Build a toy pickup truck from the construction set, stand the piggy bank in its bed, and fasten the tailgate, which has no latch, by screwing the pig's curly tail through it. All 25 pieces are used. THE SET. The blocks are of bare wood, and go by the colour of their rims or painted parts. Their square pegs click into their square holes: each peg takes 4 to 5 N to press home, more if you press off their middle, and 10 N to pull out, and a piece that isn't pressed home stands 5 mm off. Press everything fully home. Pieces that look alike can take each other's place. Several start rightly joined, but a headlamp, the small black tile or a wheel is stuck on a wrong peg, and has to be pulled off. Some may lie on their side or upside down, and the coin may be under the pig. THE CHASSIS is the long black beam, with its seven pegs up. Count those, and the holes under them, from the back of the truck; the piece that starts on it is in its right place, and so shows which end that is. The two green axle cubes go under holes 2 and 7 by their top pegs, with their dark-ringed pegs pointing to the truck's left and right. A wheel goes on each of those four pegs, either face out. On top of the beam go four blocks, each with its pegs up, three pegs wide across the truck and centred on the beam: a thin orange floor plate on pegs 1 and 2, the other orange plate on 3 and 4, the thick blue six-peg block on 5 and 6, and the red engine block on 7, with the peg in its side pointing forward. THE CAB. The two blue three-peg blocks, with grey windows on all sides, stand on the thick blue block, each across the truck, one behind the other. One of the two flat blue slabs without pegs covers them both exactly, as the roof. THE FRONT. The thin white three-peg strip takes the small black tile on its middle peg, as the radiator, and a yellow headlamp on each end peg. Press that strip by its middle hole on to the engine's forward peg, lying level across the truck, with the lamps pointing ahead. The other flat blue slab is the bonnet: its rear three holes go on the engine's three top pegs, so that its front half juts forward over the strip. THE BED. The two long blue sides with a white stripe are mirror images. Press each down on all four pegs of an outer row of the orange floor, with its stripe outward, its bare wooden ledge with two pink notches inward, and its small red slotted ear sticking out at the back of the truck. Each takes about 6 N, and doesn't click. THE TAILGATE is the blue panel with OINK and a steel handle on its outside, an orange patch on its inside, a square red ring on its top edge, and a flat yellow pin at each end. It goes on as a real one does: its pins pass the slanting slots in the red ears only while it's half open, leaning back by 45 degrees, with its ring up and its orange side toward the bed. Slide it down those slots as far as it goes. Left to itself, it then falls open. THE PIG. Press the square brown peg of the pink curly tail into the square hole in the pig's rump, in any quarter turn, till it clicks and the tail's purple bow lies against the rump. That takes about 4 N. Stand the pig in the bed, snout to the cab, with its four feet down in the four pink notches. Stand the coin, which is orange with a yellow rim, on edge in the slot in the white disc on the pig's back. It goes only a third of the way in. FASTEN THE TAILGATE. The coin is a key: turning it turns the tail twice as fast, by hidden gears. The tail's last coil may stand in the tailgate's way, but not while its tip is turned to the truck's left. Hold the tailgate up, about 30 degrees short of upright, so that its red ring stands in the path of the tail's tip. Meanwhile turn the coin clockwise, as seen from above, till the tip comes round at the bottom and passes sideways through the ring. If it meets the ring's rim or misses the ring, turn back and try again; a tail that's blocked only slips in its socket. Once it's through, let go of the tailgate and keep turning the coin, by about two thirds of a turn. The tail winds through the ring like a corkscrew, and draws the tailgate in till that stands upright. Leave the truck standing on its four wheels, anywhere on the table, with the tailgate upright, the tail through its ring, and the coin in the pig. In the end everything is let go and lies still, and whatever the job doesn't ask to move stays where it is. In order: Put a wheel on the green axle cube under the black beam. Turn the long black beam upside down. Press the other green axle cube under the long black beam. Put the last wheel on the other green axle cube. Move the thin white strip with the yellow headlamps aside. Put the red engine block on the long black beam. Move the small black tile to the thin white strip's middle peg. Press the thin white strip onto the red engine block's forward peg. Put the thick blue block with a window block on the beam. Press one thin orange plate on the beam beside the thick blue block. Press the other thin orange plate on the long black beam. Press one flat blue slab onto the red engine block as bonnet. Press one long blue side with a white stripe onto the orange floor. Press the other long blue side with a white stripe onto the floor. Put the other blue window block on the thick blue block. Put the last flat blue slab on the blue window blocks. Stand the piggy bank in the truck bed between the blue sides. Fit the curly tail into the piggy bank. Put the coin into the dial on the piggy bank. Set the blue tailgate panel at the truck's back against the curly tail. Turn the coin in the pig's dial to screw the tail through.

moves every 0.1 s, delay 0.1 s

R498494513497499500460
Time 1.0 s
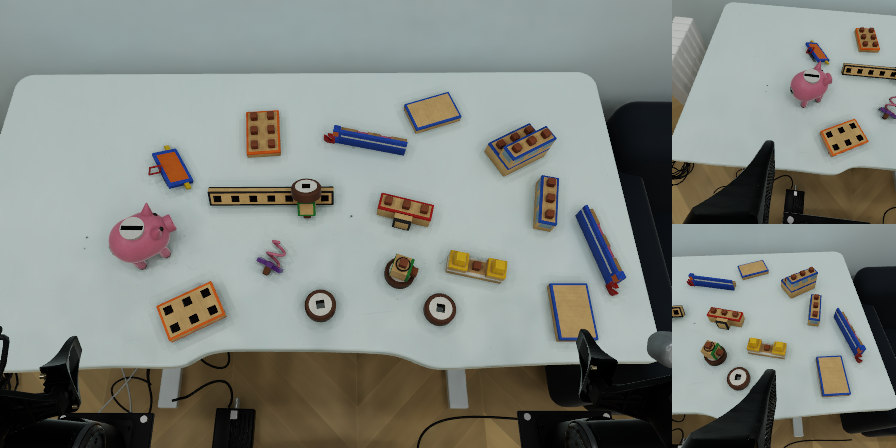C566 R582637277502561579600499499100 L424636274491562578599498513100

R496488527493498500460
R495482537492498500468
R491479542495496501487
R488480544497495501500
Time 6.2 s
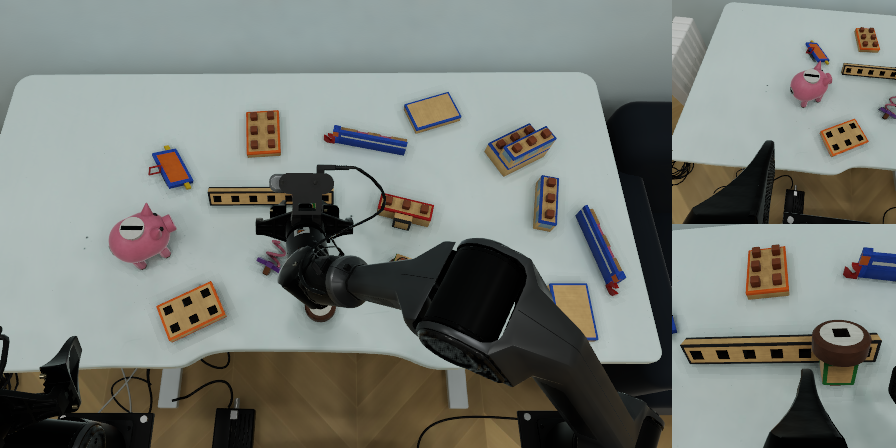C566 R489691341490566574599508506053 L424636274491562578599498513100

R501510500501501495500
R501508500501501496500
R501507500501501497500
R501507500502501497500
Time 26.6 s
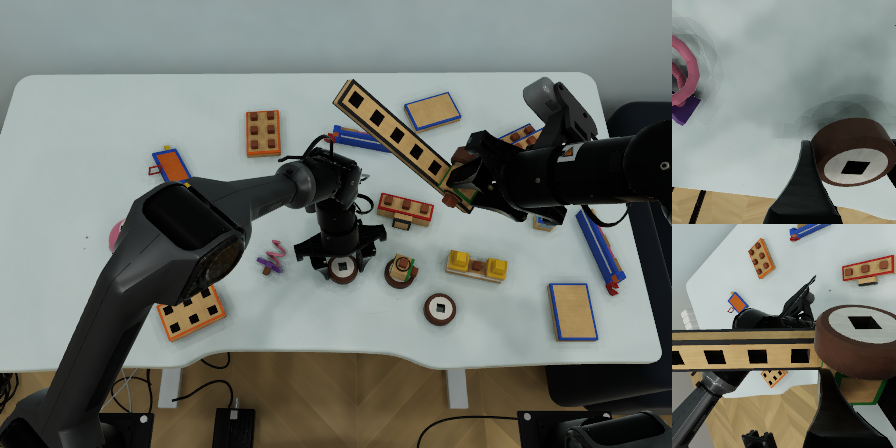C566 R536628319444577531571564470031 L509705320505597477596502527051

R464483489490500515490
R461482486489499516490
R467484487490499514490
R465483485489499514490
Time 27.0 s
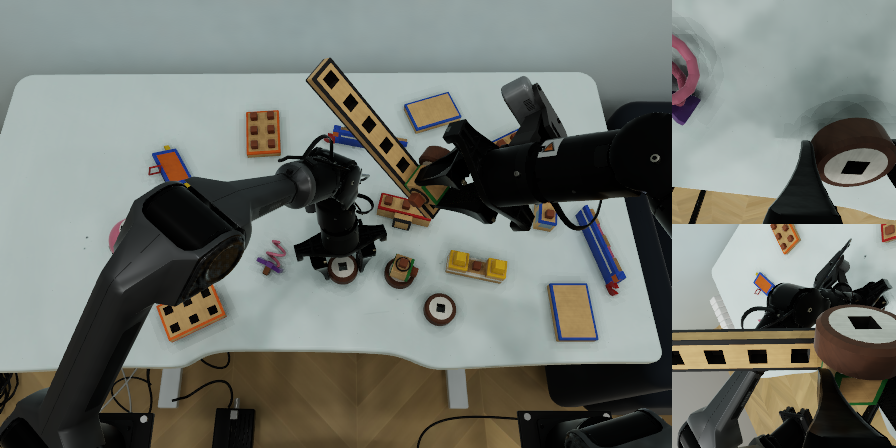C566 R526623316433570525560571462031 L509705320505597477596502527051

R463482484488499515490
R469486486490499513490
R467485484488498514490
R464484481487498515490
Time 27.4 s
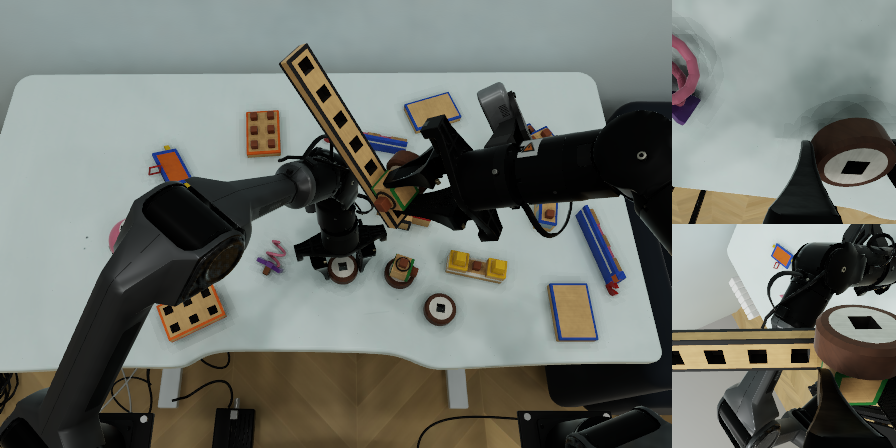C566 R517619312424563519550574454031 L509705320505597477596502527051

R471488484489498511490
R470488482488499512490
R468489481486499513490
R463494475484500514490
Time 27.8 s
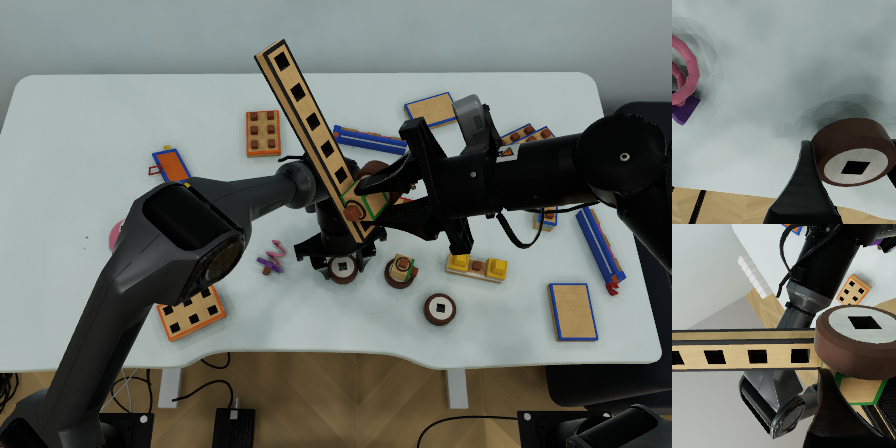C566 R508614307417554511540573445031 L509705320505597477596502527051

R463501470483501513490
R471504476487501509490
R483502486492501505490
R492499494496500503490
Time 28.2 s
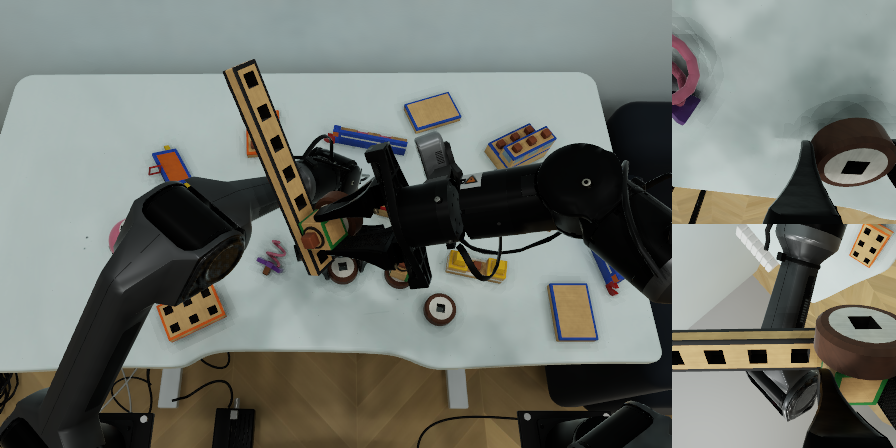C566 R499615299412547505532569435031 L509705320505597477596502527051

R495498497
R496499497
R496499497
R496499497
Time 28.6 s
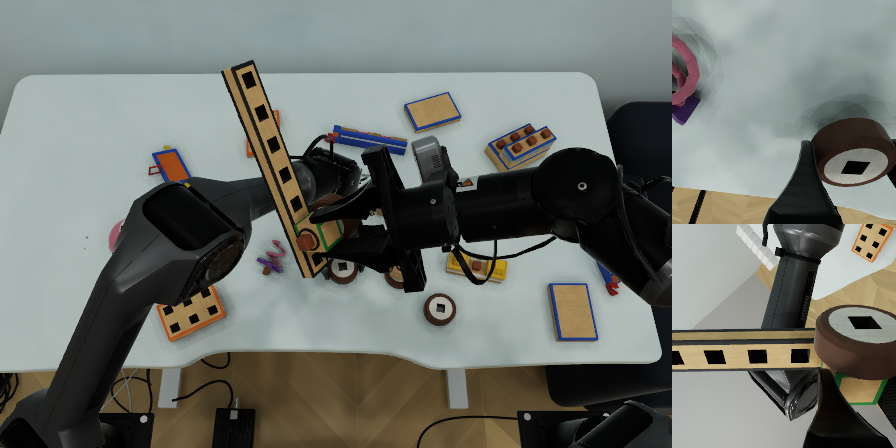C566 R499615300411546506531568434031 L509705320505597477596502527051

R497499497 L500493513504498498490
R497499497 L501486527508496497490
R496499497 L502480538512495496490
R497499497 L503484533510495496490
R497499497 L502482535511495496490
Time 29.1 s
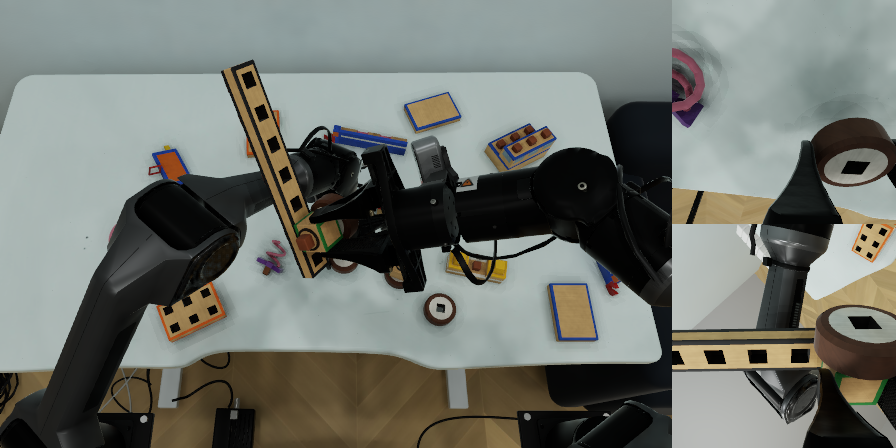C566 R499615300411546506531568434031 L510701325507598482596499528051

R496500497 L503479537512495495490
R496499497 L504475541514494494490
R497499497 L504470544515495494490
R497499497 L503468544516494494490
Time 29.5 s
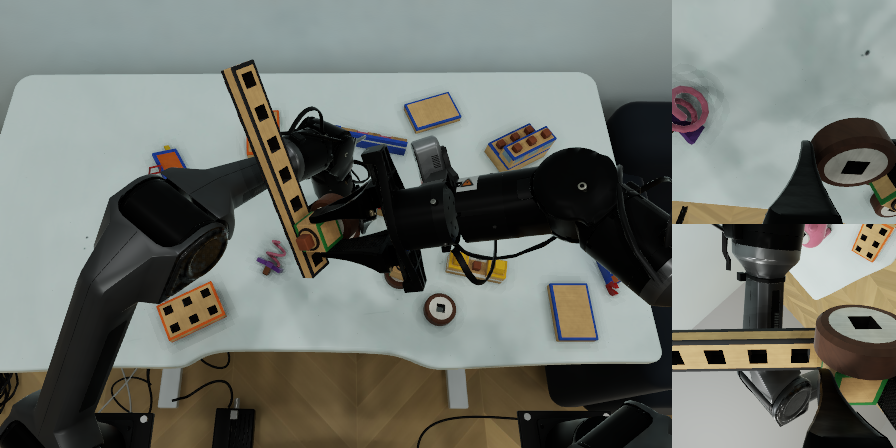C566 R499615300411546506531568434031 L510694336511599495594491533051

R497499497 L503467542516495495490
R497499497 L503465540516495495490
R497499497 L502463538515496495490
R497499497 L502462537515496495490
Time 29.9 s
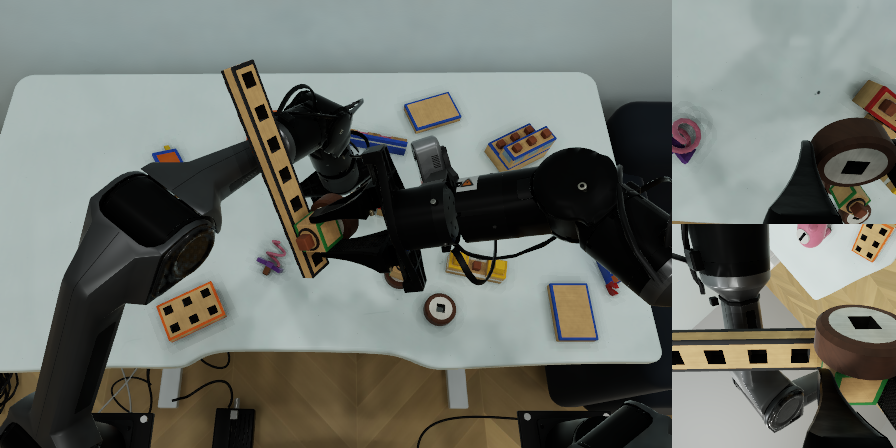C566 R499615300411546506531568434031 L511684346515598510592483535051

R497500497 L503458534515496495490
R498502497 L506453531516497494490
R499505498 L508450529517498494490
R500508498 L509445526517498494490
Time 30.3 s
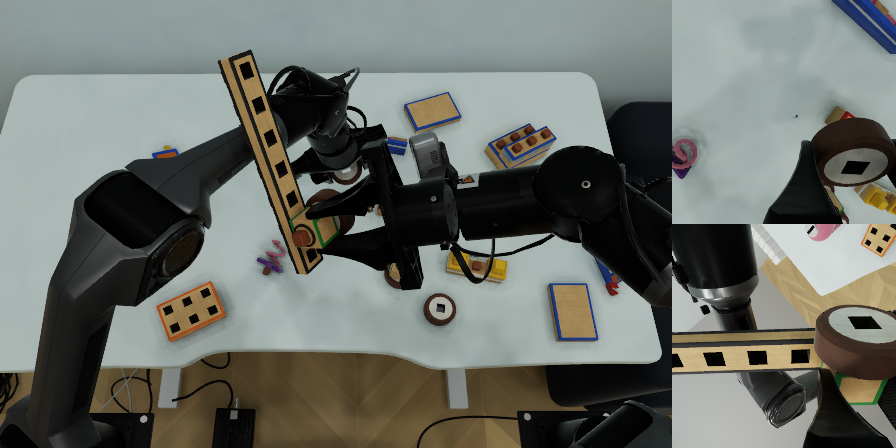C566 R498612299410543506529571436031 L510676353515597520591478536051

R501512499497500497490 L510442524518499493490
R501516499496500496490 L511439522518499493490
R502520499494501495490 L514435517518500493490
R503523501493501494490 L516432513518501493490
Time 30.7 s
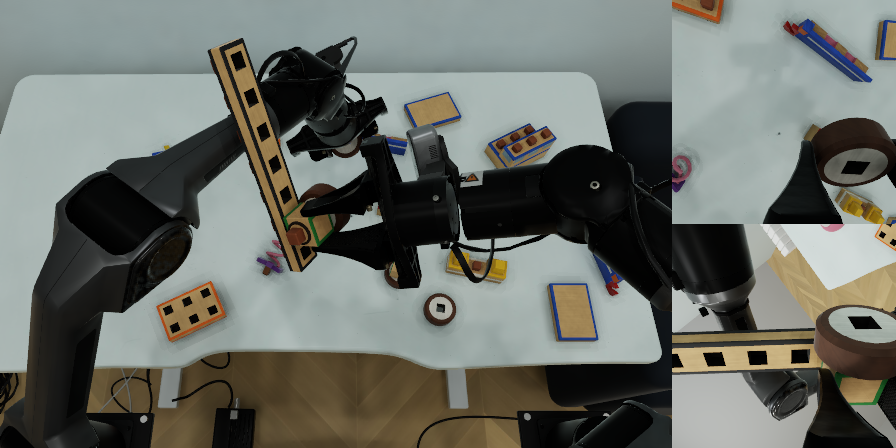C566 R497607298408539506528575440031 L510664360516593534589472535051

R503525502492502494490 L517430508518501492490
R503528503492502494490 L519430503517502492490
R504531505491504493490 L520427499517503492490
R505534508490505492490 L522426497517504492490
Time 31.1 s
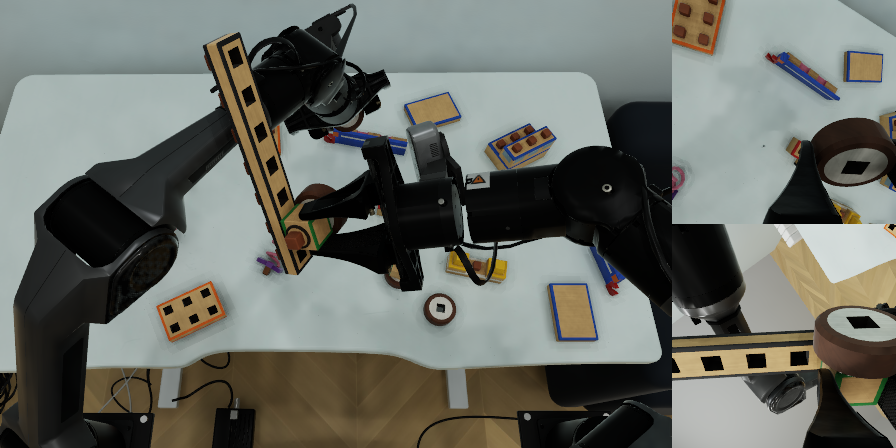C566 R497604296407536504528578443031 L510653362517589543588467533051

R505537510488506491490 L522424492517504492490
R505541513487507490490 L521422487517504491490
R505544515486508490490 L521422483517504491490
R506548519485510489490 L521420479517505491490
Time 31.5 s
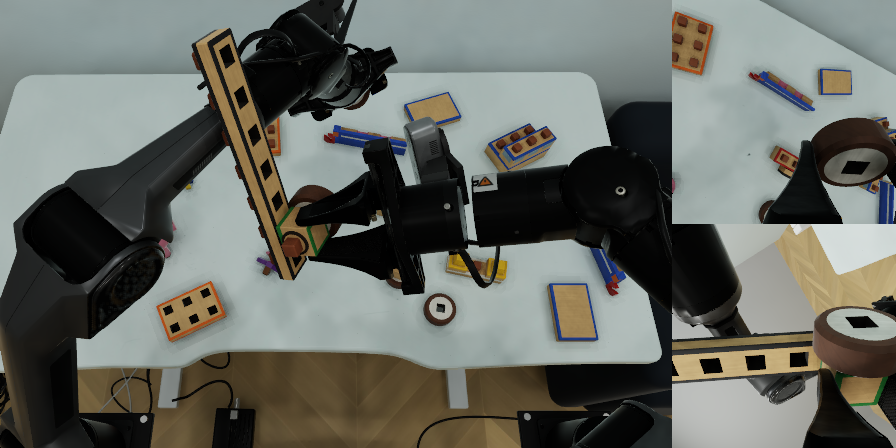C566 R497599292405533500528582450031 L512638363520582554587461528051

R507552523483512488490 L520435481513505492490
R508553526483513487490 L519436478513505492490
R508550529484515488490 L520438476512506493490
R508550531484515488490 L520433470513506492490
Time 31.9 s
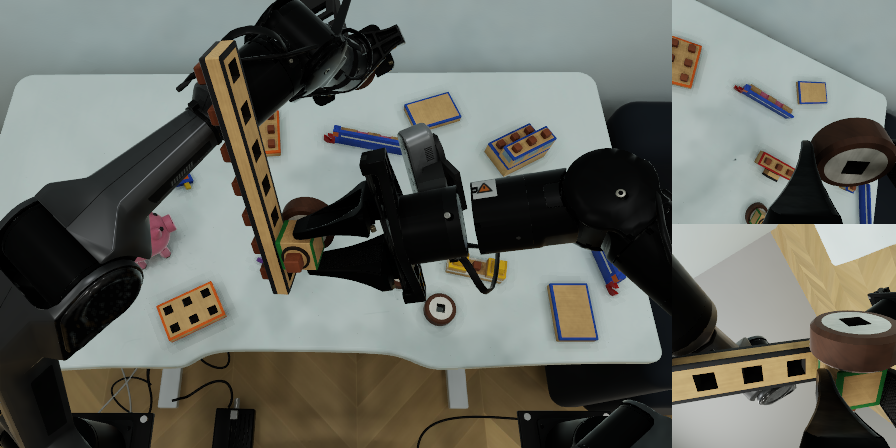C566 R497599289406533497530582452033 L512627361522577560586456525051

R507551533482516488490 L519426465514507491490
R507553534480518487490 L519434470513506491490
R508554537478520487490 L516434470513506491490
R509557540477522487490 L513432467513506491490
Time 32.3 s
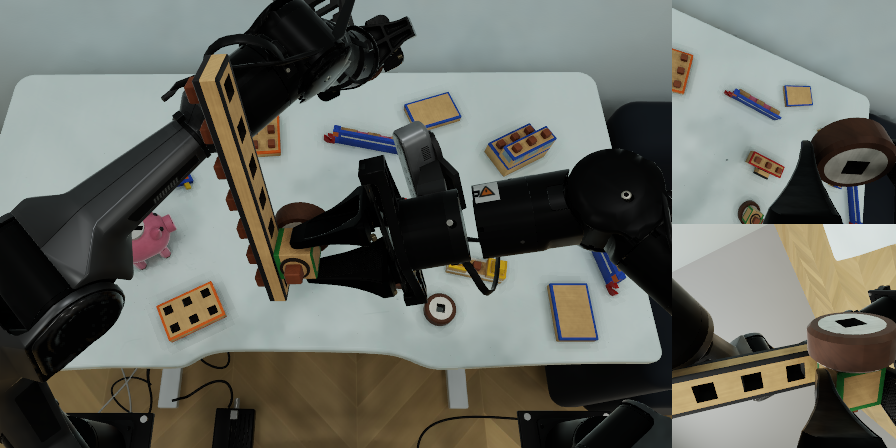C566 R496597286405532494531585458034 L514618357524572565586453521051

R509558542476522486490 L513438469511506491490
R510560544475524486490 L513445473510506491490
R510560546475525486490 L512453479508506492490
R510559548476525486490 L514461480507506493490
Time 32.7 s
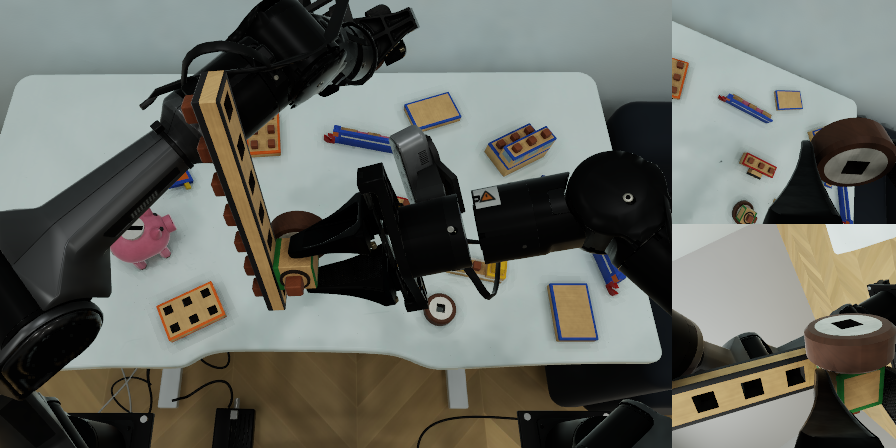C566 R496597284406532491532586460036 L514611354525568568585450518051

R510559549476525486490 L515464481507506494490
R509559549476525486490 L515464481507506493490
R509559549476525486490 L515465481507506493490
R510558549476525486490 L516464481507506493490
R509558549476525486490 L516464481507506493490
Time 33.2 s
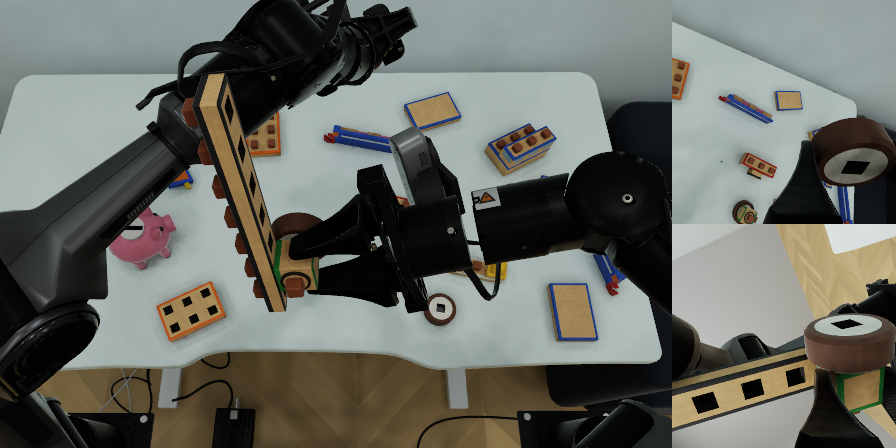C566 R497597284406532491533585459036 L513611353525569568585451518051

R509558549476525486490 L516463482507506493490
R509558549476525486490 L517463482507506493490
R509557549477525486490 L517463481507506493490
R509557549477525486490 L517463481507506493490
R500500500500500500490 L500500500500500500490
hold
R501506504498502498490 L502496498
R500510506497502497490 L503494498
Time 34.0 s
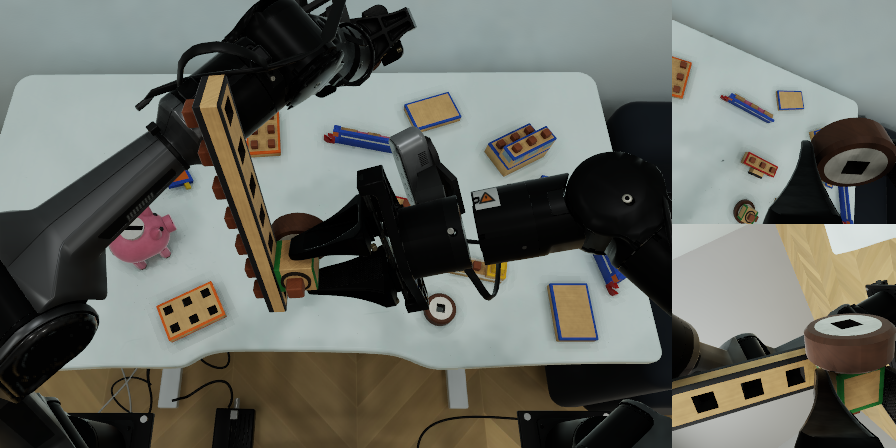C566 R497598284406532491533586460036 L513611353524569568585451519051

R500510506497502497490 L503494499
R500510506497502497490 L503494499
R500510506497502497490 L490495507501498499490
R500510506497502497490 L477495515501494499490
R500509505497502497490 L469495520501492499490
R500506504497502498490 L464501521500491500490
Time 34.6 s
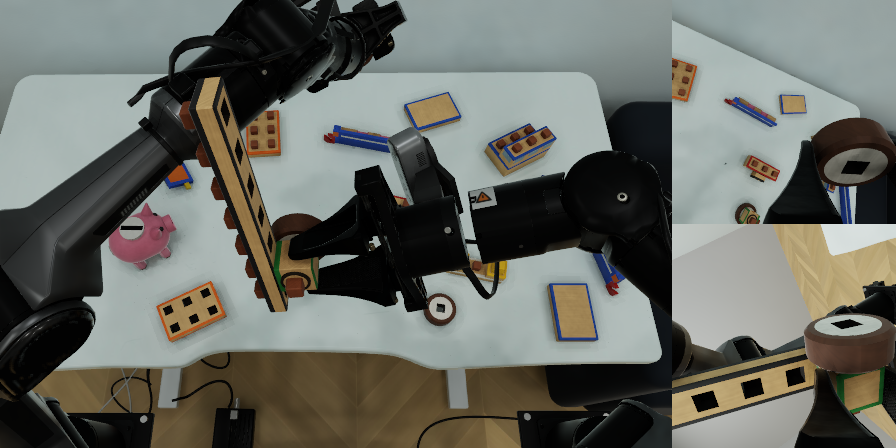C566 R496600285406534491535584459036 L508610357522569569584451523051

R501502503 L462507520499491501490
L463510518498492502490
R501497501 L462515516497492503490
R500495499503500502490 L462519514496492503490
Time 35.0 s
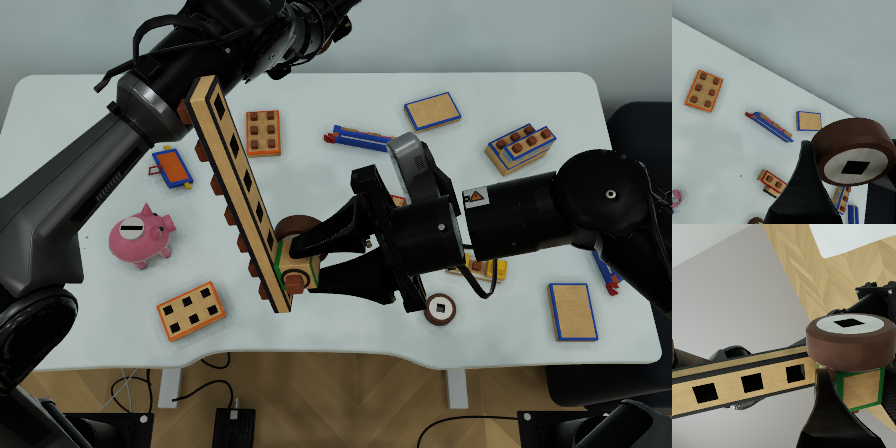C566 R496602286407536491536581454034 L496613362513571569582453532051

R500493499503499502490 L463521511495492503490
R500492498503499503490 L464525509494493504490
R500492497504499503490 L464527506494493504490
R500491497504499503490 L465527504494493504490
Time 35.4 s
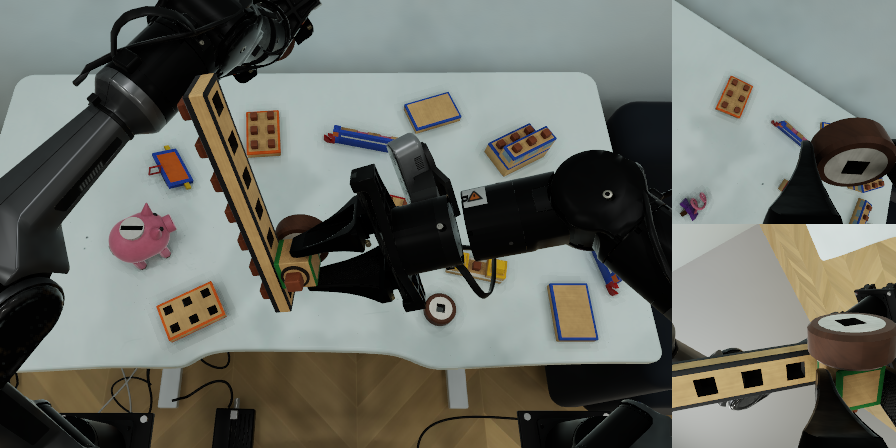C566 R496603287407536492536581453034 L484620364504575565581459542051

R500490497504499503490 L466529502493493504490
R500489496504498503490 L467529501493494504490
R500489496504498503490 L469527500493494504490
R500489496504498503490 L477520500495496503490
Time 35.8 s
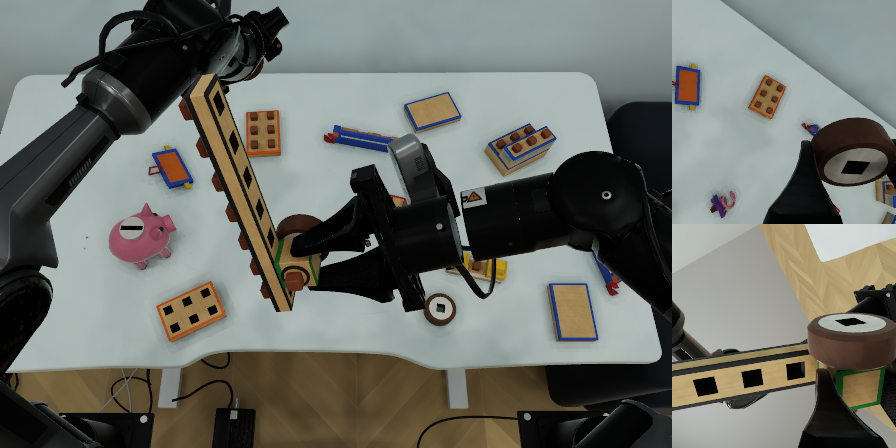C566 R496603287407537492536581453034 L475628363497580560580466549051

R500489496504498503490 L481516499496497502490
R500489496504498503490 L483516497496497502490
R500489496504498503490 L484516497496497502490
R500490496504498503490 L486514498497498501490
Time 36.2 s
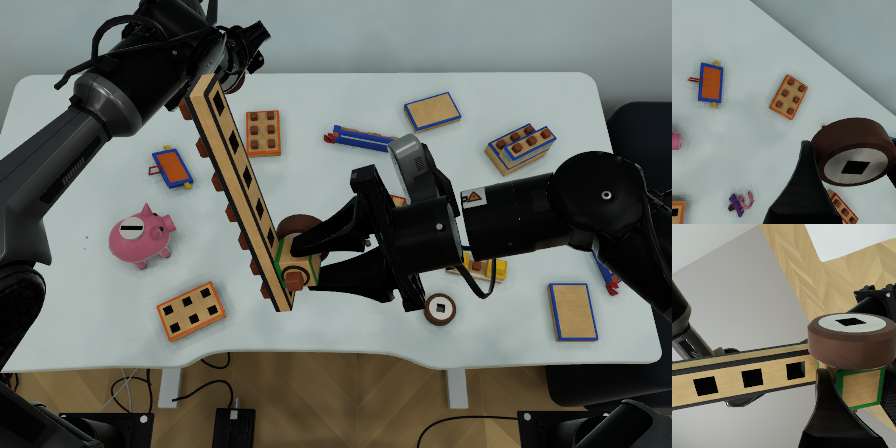C566 R496603287407537492536581454034 L469634362492583555579472554051

R500490497503498503490 L487511499497498501490
R500492497502499502490 L489509500
R500494498 L491508500498498500490
R500494498 L492509500
